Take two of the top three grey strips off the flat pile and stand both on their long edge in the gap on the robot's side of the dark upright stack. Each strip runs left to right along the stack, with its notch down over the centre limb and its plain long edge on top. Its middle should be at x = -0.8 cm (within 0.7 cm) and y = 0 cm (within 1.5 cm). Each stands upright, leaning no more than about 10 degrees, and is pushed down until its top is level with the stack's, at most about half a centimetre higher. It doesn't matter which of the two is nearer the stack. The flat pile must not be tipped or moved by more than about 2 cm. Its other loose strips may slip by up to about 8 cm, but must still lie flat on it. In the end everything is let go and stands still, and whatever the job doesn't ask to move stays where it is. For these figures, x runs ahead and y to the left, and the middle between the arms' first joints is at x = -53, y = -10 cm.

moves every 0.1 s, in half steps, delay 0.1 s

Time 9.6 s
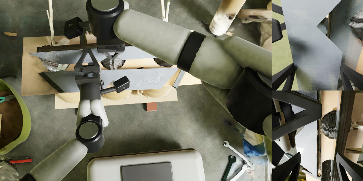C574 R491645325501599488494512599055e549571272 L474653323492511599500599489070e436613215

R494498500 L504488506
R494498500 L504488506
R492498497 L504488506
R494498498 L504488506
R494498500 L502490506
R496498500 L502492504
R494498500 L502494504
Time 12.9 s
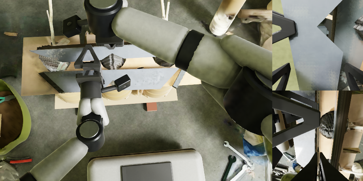C574 R491644326501599489492511599004e548571272 L475651324492510599500599490088e436613216

L498504500
L498504500
L498504500
R500498504 L498506494
R500500506 L499506486
R499504514506500500496 L500508470
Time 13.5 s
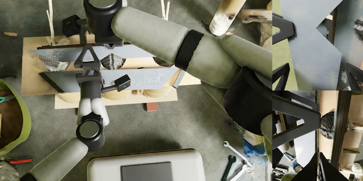C574 R490644327501599489492511599004e548571272 L475651324492510599500599490089e436614215

R500510520510500501496 L502510454e500518452
R498524526514500501496 L498514446e501520442
R498534526516500501496 L500522444494498500500
R499542516516500501496 L501518458
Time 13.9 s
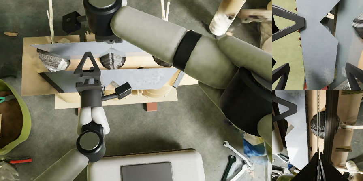C574 R490645331501600497492503600004e547572271 L476650317492508599501600492089e436616209

R499542510514500503496 L498510472
R504538506510500501496 L497508486e509518467
R508532505 L499504492e515526463
R508528505 L501516492
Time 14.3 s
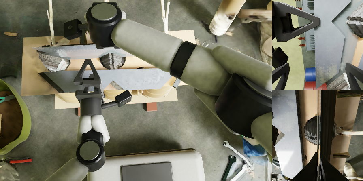C574 R489653332499600503492497600004e547577271 L475650313491508599499600492089e436617204

R508528505 L509514491
R506526504 L502508496
R504522504 L502506496e518522471
R504518504 L502506496e521526466
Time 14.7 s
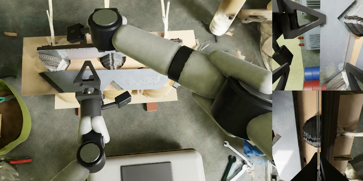C574 R490657332500600504492496600004e546579271 L475650312492508599499600491089e437619201

R502514502 L505512492
R502510502 L507516493
R502506502 L502508496
R502506502 L502506498
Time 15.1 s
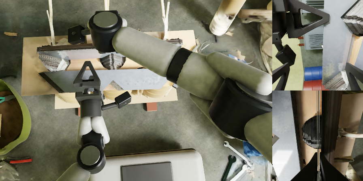C574 R490658332500600504492496600004e546580270 L476651312492509599500600491089e439622197

R502506502 L502506498
R502504502 L502506498
R502504502 L502506498
R502504502 L502508498
R502506502 L502506498
R502506502
R502504504
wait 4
R502500502502500500516
R502500500502500500516
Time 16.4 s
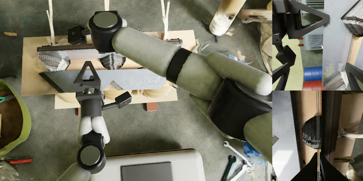C574 R490659332500600504492496600004e546580270 L476651312492509599500600491089e440622197

R504502500500500500514
R506504498
R510484499
R514464497496502498500
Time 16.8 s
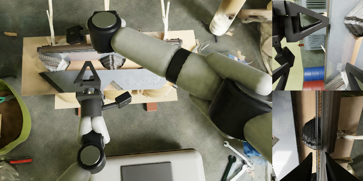C574 R489657333499600505492495600019e548578271 L476651312492509599500600491089e440622197

R533438485494502498500
R553428470492500497500
R560450475494502498500
R559476485496504496500
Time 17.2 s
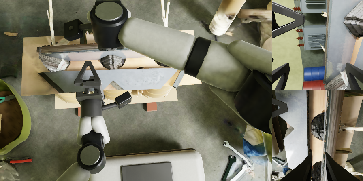C574 R492644328498600502490498599019e555574272 L476651312492509599500600491089e440622197

R541500487496504496500
R523508492
R508506495
R504506494
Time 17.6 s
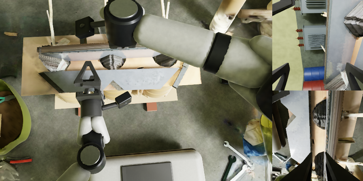C574 R498642327500600501492499600019e561571273 L476651312492509599500600491089e440622197

R504506494
R504506494
R506506494
R506506494
